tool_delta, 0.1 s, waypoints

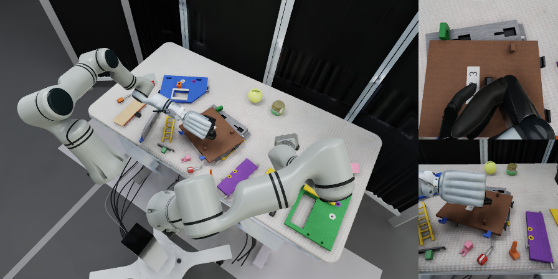R 272 879 488, -11 96 -26, 13 27 95, 35, tips -17 95 113, -33 124 135, -29 87 77, -41 86 60, -60 81 54. L 9 892 641, 40 86 30, 60 0 -80, 33, tips 18 92 115, 42 119 139, 36 84 80, 48 85 63, 64 81 53. Camera 976, 0 83 55, 100 0 0

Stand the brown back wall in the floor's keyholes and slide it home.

R499499501500500500508t500500500i500500500 L500500500500500500499t500500500
